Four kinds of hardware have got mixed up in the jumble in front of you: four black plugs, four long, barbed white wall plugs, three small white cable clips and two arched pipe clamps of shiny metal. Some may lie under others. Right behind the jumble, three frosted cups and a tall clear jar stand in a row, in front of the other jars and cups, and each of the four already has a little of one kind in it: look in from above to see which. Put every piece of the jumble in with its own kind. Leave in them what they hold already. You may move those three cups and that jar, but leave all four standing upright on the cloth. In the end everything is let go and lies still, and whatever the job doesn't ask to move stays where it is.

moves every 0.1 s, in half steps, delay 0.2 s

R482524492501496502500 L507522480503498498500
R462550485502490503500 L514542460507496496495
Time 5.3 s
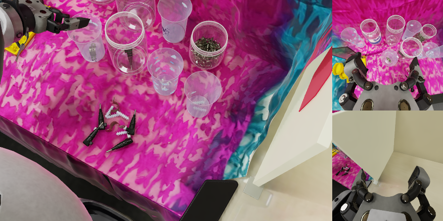C572 R584654265510528596599502489122e510674181 L445680369550557565580498440121e378675261

R439584472504488507500e431492458 L525578426507494496488
R423604465507486508500e451404337 L531592412510490494490
R410620461503482510500 L541610401510490492489
R388634455502472508500e513336321 L543612405510490492493
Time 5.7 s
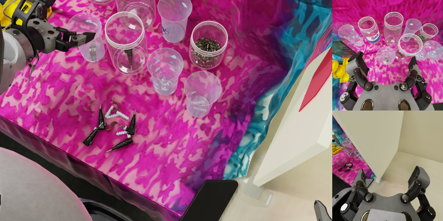C572 R574666261503522597600504496122e504668169 L450693356547547575585501447109e378672246

R353646465495460516500e541344360 L560614435514488492500
R324650476490450524500e564364400 L574612464519484489504
R359614480489460522500e554406440 L551570481510492492510e530512517
R368588501481458527500e580432476 L542548493506494494509
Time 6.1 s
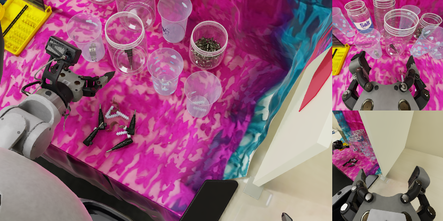C572 R555685259484522596598510514122e508652152 L461714346541534584590500456107e382670236

R426542511486474517500e560466496 L523518508508496498505e509512529
R473514506496488505500e526488502 L519512496e491510525
Re504498500 Le479508523
R449524519489480513500 L524520503507496496500
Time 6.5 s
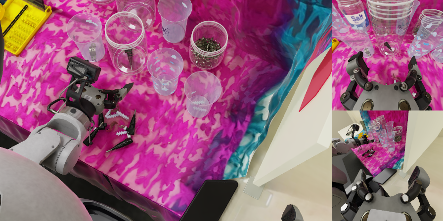C572 R543693260467526591594521528122e519643149 L465718346540531586591500458114e386672240

R400538551479470516500 L523520503507496496500
R383542570475468509500 L514514497
R387532586477482492500e593486549
R400526597478494478500e569506553
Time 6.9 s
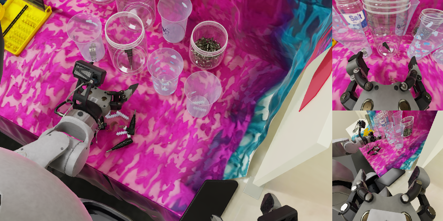C572 R526701271454536581588532536122e529643154 L467720346539528588591500460114e387673243

R404520583475484464487
R421516576472478454487 Le491504512
R449504556471468452475 Le491504512
R466496537471460457481
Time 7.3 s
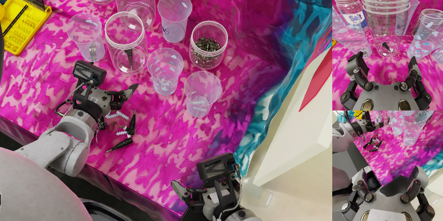C572 R510709284460566563590515541107e540648168 L467721347538528588592500460114e386673243

R487496526473458456471
R491498517472454458480
R496498514473454460469
R497500511473454460479
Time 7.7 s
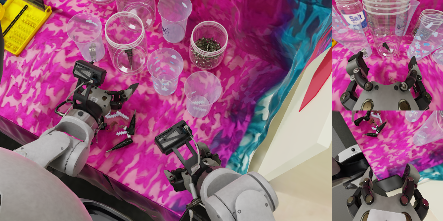C572 R507711285470590532576502566071e546656190 L468720346539527588592500460114e386673244

R494500506473452460469e541476631
R491502505474450462479e574414649
R509504500479458462477
R519502501484466463487
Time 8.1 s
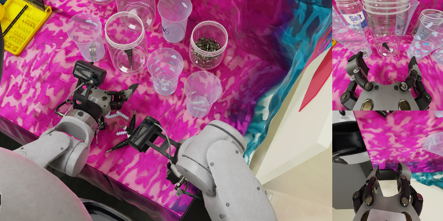C572 R504713284488599506550501587035e552652212 L467720346539527588592500460114e385673244

R510498506494482481493e520442569
R505496509499494494500
R505498504
hold
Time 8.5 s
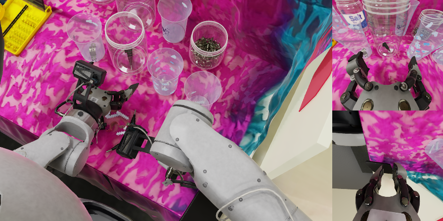C572 R506713285500600500540500592026e557642226 L467720346539527588592500460114e385673244

hold
hold
L511506528507500496500
L521514555517500493500
L525516573515498494500
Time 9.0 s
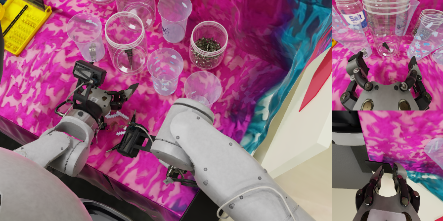C572 R506713285500600500540500592026e558641226 L468721348539525588591500459114e387674247

L528518576507498496500
L524508560
L516504541
L508502518500500500460
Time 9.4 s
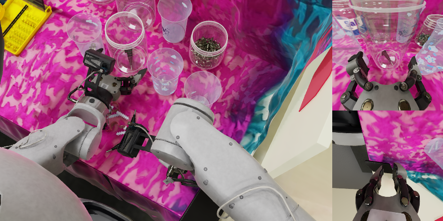C572 R506713285500600500540500592026e558641226 L473724361539518590592500460114e394676257

L502500508500500500460e497502511
L500500500500500500460e494502506
L500500500500502500460
L502500499500500500460
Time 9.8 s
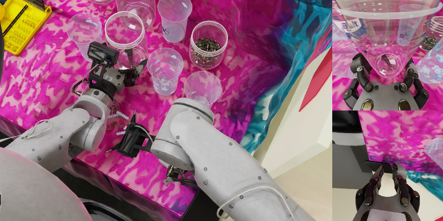C572 R506713285500600500540500592026e558641226 L474724364539518590592500460098e396676260

L500500500500500500460
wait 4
L495490487
L489478476
R490502510500484500500 L474462437490506506490
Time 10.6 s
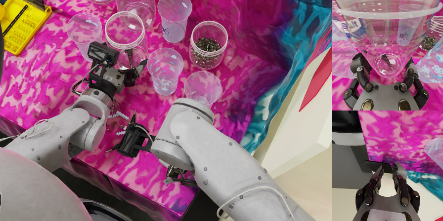C572 R506713285500600500540500592026e557641228 L474723363539518590592500460098e392676257

R480504522500468500500e499472544 L458450404482512512490
R469508538502450499500e492466564 L425450407496520521490
R469508552503436496500 L399458426510526526490
R460508556502432499500 L376472454522528536490
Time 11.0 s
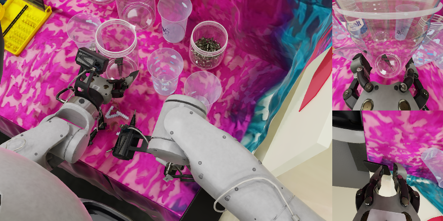C572 R503714288500600500518501598026e556639233 L465715348545527585588505452098e377672249

R457508554500432500500 L369478470531528540490
R456510552500434500494e467466573 L362488487538518543490
R456510552500434500494e463394603 L361494493540512547490
R466510553503432496495 L365502504541500548490
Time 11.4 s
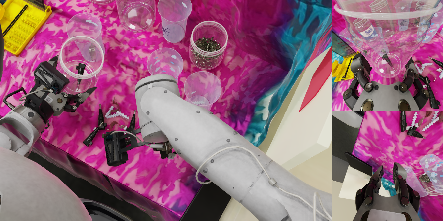C572 R492717300498600499463500593022e549630250 L436710342552522582570544444098e350660246

R476508559503426494500e421360608 L365506513544490551490
R473514558502420495500e412404588 L392512512536488540490
R471520559502416495500e404434574 L416512510526490531490
R468534554499412494500e393452567 L457506505516494516490
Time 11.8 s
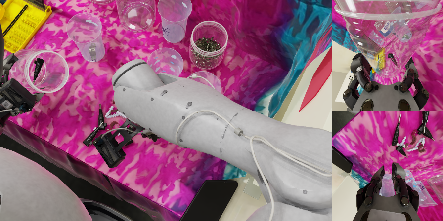C572 R486719308497600501432498573019e539616264 L413710344543513589555575463098e341653245

R467542548499412494500e384468560 L487504501505498504490
R476540539499428494500e401486544
R485532527501452493500
R492518514501478497500 Le508504489
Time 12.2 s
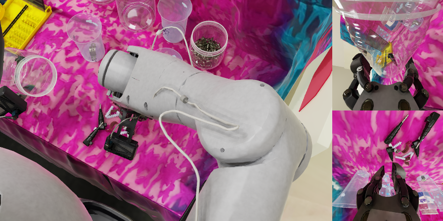C572 R479726318499600500403499523019e522609275 L408711344540510591550581469098e341653243

R496508500 Le508504489
hold
hold
R498502497
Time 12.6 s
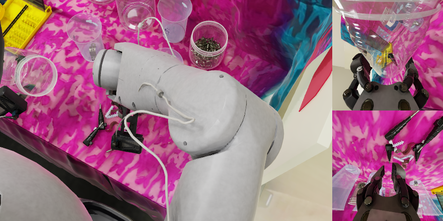C572 R479728319500600500401500517019e517610277 L408711345540510591550581469098e342653243

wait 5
R498512497500516500500
R496522493500532500500
R495532496499522503500
R497536499499508503500
R503532501
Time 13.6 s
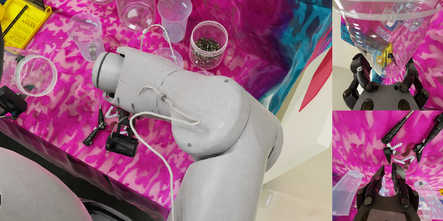C572 R478733318500600500405500530019e517614276 L408711345540510591550581469098e342653243

R500526500
R498516501
R499508503
R499504503
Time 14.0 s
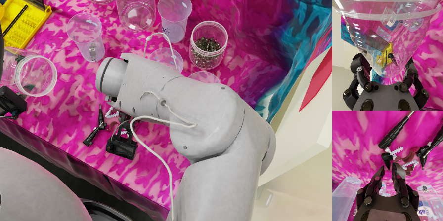C572 R478737318499600499405500531019e517618276 L408711345540510591550581469098e342653243

hold
hold
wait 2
R501500502502500499492
R501500502502500499492
